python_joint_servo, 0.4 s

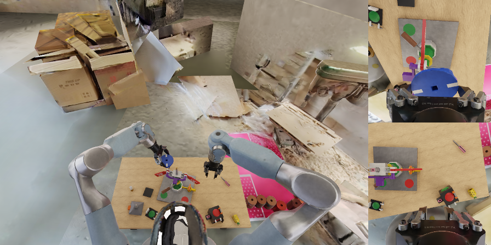R joints -88 -55 70 107 -145 -34 73, 385 -167 764, -5 0 -100, -21 -98 1, 35. L joints 118 67 -65 -69 105 2 -65, 547 75 652, -13 -48 -87, 98 -21 -3, 87. Camera -59 1 1676, 68 -3 -74, -1 -100 2
right.servo_j([-1.534, -0.965, 1.217, 1.862, -2.523, -0.587, 1.279])
right.gripper.move(0.035)
left.servo_j([2.066, 1.173, -1.131, -1.206, 1.825, 0.038, -1.132])
left.gripper.move(0.087)

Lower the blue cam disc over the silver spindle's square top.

right.gripper.move(0.036)
left.servo_j([2.041, 1.250, -1.185, -1.193, 1.853, 0.118, -1.226])
left.gripper.move(0.069)
